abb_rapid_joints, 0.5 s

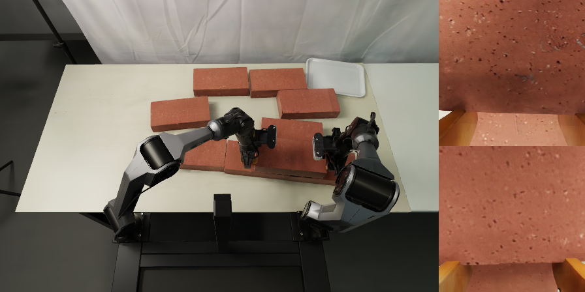R joints -27 83 -43 6 56 -112, 206 -372 101, 7 6 -100, 99 -12 6, 71. L joints -58 121 -98 -12 58 47, 236 -119 94, 1 -26 -96, -99 12 -5, 70. Camera -177 -5 952, 46 1 -89, -1 -100 -1
T_ROB_R: MoveAbsJ [-26.7,82.6,-42.6,5.8,55.6,-112.5], vmax, fine, tool0;
T_ROB_R: g_MoveTo 71.4;
T_ROB_L: MoveAbsJ [-57.8,121.4,-97.6,-12.1,57.7,46.7], vmax, fine, tool0;
T_ROB_L: g_MoveTo 70.2;

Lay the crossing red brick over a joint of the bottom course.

T_ROB_R: MoveAbsJ [-26.1,84.0,-39.0,7.5,50.8,-113.2], vmax, fine, tool0;
T_ROB_R: g_MoveTo 70.8;
T_ROB_L: MoveAbsJ [-59.1,122.0,-96.1,-13.0,51.7,47.5], vmax, fine, tool0;
T_ROB_L: g_MoveTo 69.9;
